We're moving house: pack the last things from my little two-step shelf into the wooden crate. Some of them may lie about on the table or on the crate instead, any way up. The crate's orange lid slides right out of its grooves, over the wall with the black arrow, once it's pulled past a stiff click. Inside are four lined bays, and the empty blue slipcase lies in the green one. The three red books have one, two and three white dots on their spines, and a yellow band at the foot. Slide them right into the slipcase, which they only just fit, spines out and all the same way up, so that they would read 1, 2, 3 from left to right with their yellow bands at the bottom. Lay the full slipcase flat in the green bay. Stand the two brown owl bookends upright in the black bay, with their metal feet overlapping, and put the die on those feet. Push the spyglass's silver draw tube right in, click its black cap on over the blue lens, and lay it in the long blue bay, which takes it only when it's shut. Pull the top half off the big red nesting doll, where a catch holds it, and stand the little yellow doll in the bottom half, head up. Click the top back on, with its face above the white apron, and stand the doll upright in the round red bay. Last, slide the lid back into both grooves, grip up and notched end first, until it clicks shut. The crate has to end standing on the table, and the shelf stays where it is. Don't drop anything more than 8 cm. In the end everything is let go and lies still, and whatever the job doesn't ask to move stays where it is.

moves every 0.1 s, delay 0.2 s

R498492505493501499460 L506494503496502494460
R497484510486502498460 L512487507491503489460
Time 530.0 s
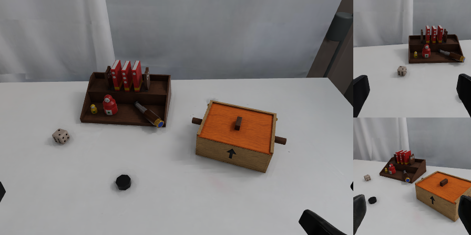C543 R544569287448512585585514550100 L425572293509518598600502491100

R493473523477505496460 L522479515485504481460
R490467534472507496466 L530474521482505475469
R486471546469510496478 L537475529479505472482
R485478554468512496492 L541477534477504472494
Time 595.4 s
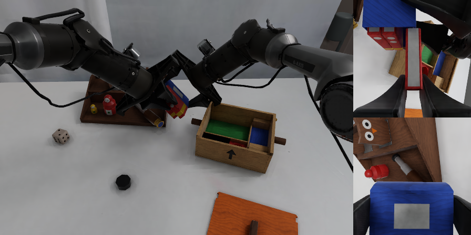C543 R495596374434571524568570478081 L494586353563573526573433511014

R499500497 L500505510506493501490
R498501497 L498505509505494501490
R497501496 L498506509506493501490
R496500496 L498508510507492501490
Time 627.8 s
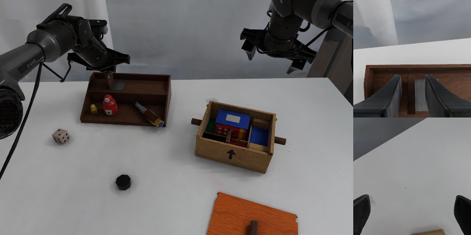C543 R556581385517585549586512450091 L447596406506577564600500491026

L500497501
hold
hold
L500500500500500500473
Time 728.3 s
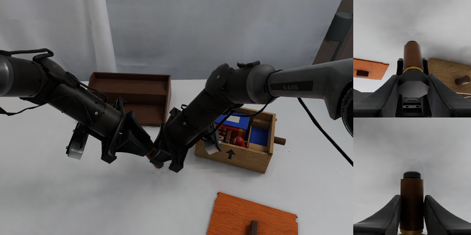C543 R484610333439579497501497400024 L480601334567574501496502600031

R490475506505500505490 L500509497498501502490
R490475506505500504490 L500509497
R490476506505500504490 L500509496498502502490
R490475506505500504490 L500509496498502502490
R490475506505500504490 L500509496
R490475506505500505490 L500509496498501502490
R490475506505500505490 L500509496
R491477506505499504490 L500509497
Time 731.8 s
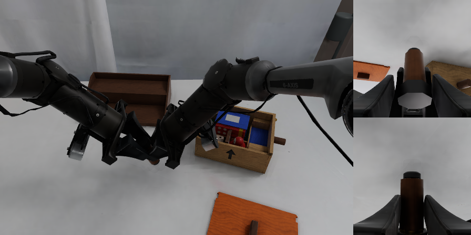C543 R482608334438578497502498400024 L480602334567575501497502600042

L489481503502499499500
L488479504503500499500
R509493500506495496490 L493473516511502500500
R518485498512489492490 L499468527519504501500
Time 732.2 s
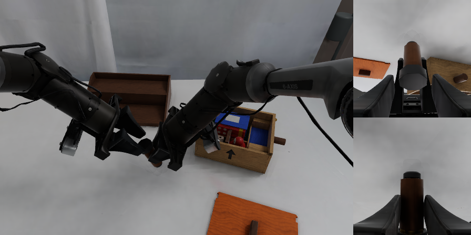C543 R483609333438579496502497400024 L477597334567575502496501600042

R531482496517483487490 L505457539528506503500
R541479494519478483490 L507449547535506504500
R548480493519476480490 L503474544530508505493
R553482492518476478490 L496502539523510506493
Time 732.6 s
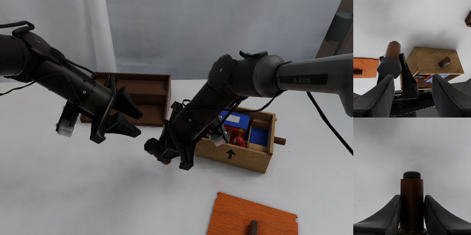C543 R490607333447585500514508401024 L477589342566574512501483599042

R556481494517477477490 L488538529513512507500
R558479496517478476490 L483562523506512508500
R560477500517478474490 L496552521508510504500
R562475502517479473490 L512532521513508499500
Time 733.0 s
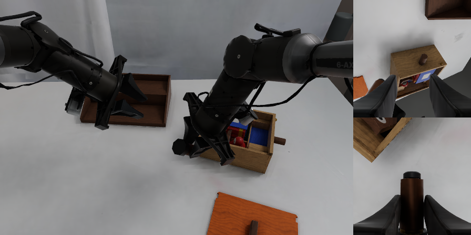C543 R506601331467594506543520412024 L476591352563575520516462591036

R563477507516480472490 L526508522517506496500
R562478511516481471490 L533495520518504495500
R557487521515482470490 L529493516515502495500
R551494529515482470490 L522493514512501496500
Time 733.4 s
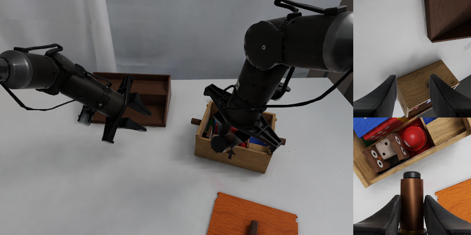C543 R526594332492598518567518428024 L479604357564573522525453585036

R540506539514481471490 L516495512509500497500
R530515547514479473490 L514497510508499498500
R518521546512478477490 L513497510508499498500
R511523542509479480490 L513496509508499498500
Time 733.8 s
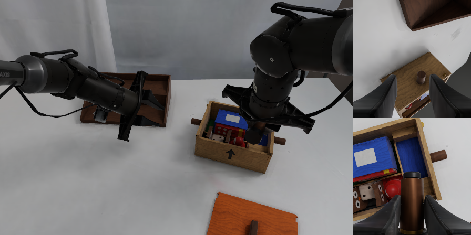C543 R543594343520591535585501447024 L487602360568567530525441577036

R507521529506484486490 L513498508507499499500
R505520519505489491490 L513499508507499499500
R503512511503493495490 L513499508507499499500
R501505507502496498490 L513499508507499499500
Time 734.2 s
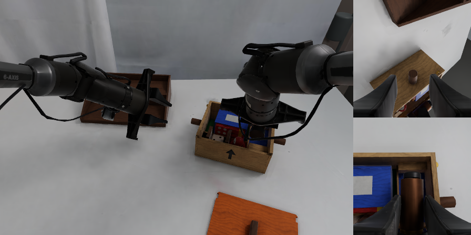C543 R546602352528585545593488464024 L491602362568564535524435572036

R499499505 L512499507506498500500
R499498504 L512500506506498500500
R499498503 L512500503504498500500
R499498503 L512500500503499500500
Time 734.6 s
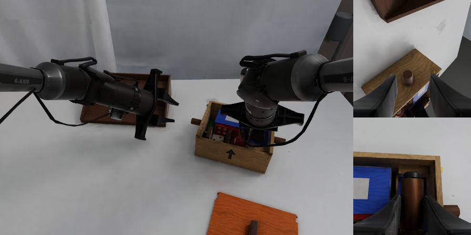C543 R547604353528584546593487466024 L495602363568562538524431568036

R499498503 L512501498
R500498502 L513502496
L514502496
L515502495
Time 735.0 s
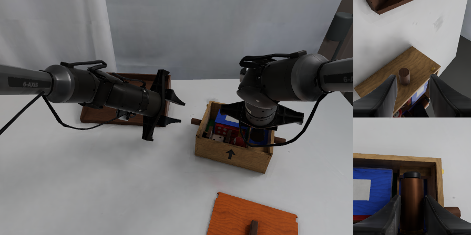C543 R546604354528584547594487467024 L500602363568561541524429566036

L514502496
L512502496
L507501498
L503501501
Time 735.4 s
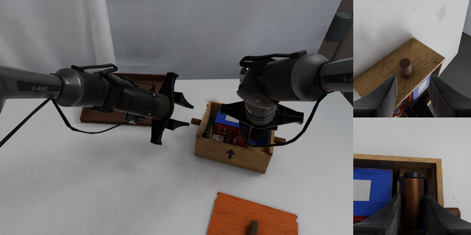C543 R546604354528584547594487467024 L505602360568561540525429566036

L500500503
L499500503
L499500503
L499500503
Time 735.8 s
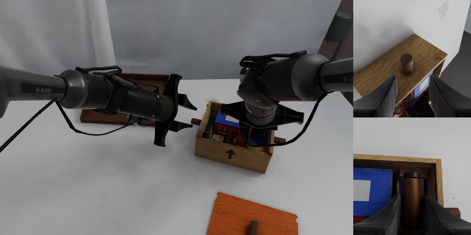C543 R547604354528584547594487467024 L506602360568561540525429566036

L499500502
hold
hold
hold
hold
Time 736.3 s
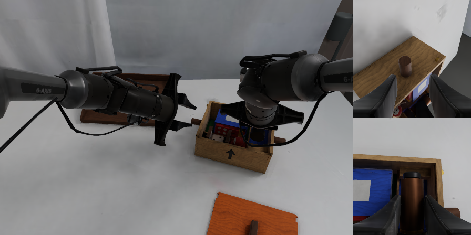C543 R547604354528584547594487467024 L505602360568561542523429566036

hold
R500502501
R501504502501500500490
R499507500
R498510498
R497513495499499500490
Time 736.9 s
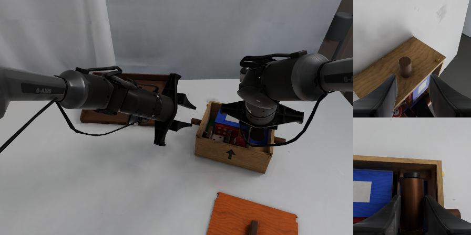C543 R546604355528583548594488467024 L505602361567561542524429566036

R497515493
R500515495
R502515497499500500490
R503515498
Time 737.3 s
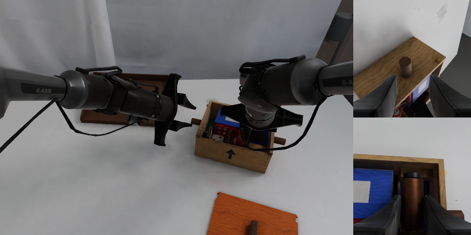C543 R547606354527583549594489467024 L505602360567561542524429566036

R503516498499501499490
R503513498
R503510497
R503509496
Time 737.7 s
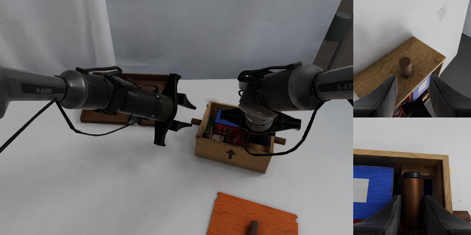C543 R547608355527582550594489468024 L505602360567561542524429566036

R502510496497501499490
R503510496497501499490
R503509496497500499490
R502509496
R502509496
R502508496
R502505497
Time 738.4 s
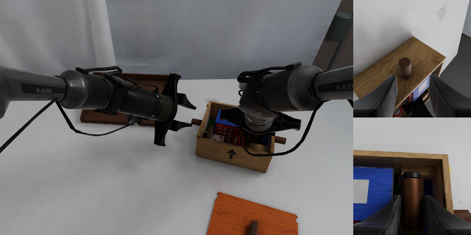C543 R547609355527582550594489467024 L505602360567561542524429566036

R499498499
R498498499
R498498499
R499498499
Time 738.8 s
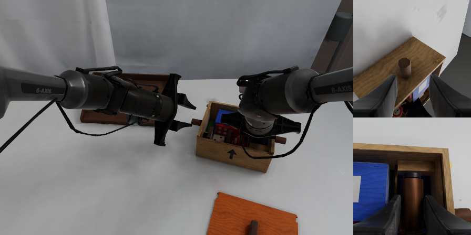C543 R548611354528583548594487467024 L505602360567561542524429566036

R499498499
R499498499
hold
hold
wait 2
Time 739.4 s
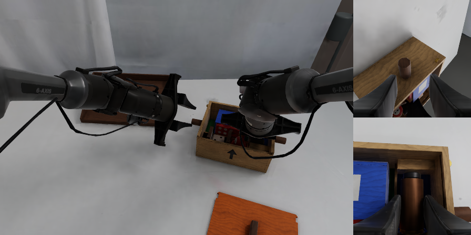C543 R548611354528583548594488467024 L505602360567561542524429566036

hold
R500499501501500500514 L500501501499499499500
L499501501
R497491496
R494484490500500499492
R493475482499500500491
R491470475498501500495
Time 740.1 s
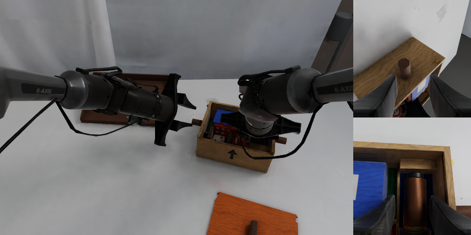C543 R546609353527583549594489467033 L505602361568561542523429567036

R489476458495501503504
R487483444492501505500
R484500432489501507500
R483514427488501507500
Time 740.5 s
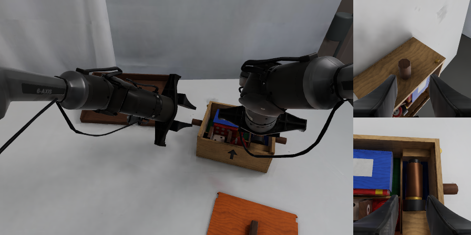C543 R542600342524585546594492468032 L505603361568561542523429567036

R483523426488501507500
R484526426488502508500
R485524433490502508500
R485521440491502508500
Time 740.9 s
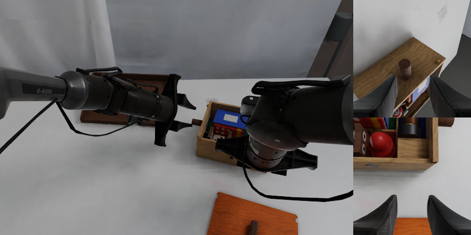C543 R538605317518592534595493469032 L505603361568561542523429567036

R486517452493501507500
R488513461495501506500
R491508477497501504500
R494503490499501503500
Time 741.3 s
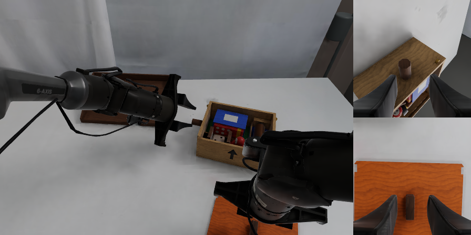C543 R534610300512596526595496468032 L505603361568561542523429567036

R496501498
R498500500
hold
hold
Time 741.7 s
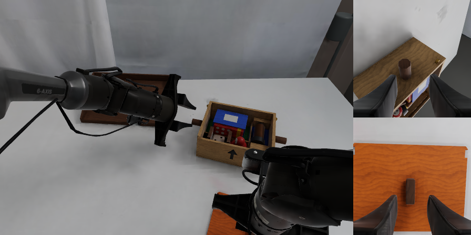C543 R533612296510596524595498468032 L505603361568561542523429567036

hold
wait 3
R502509504
R504518507500501499500 L500499500
R504524508
